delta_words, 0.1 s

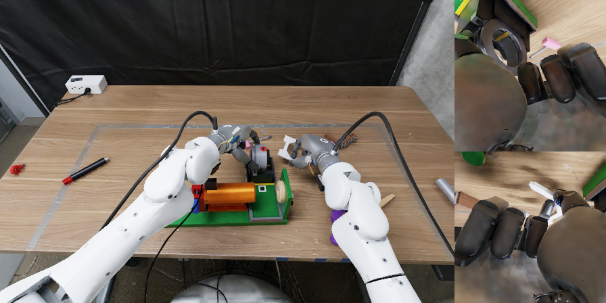R 184 598 505, -25 93 27, -48 12 -87, 4, tips -49 -158 222, -49 -168 221, -27 -140 130, -8 -146 122, 9 -152 116. L 66 559 472, 34 94 -1, -2 1 100, 72, tips -69 131 219, -73 220 218, -28 152 127, -8 158 118, 9 162 111. Camera 642, -1 74 67, 100 2 0

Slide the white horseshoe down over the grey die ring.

R right 0 close 4t500500500i500500500 L left 1 tipaway 0 open 19t499497499i499502499m500500500r500500500
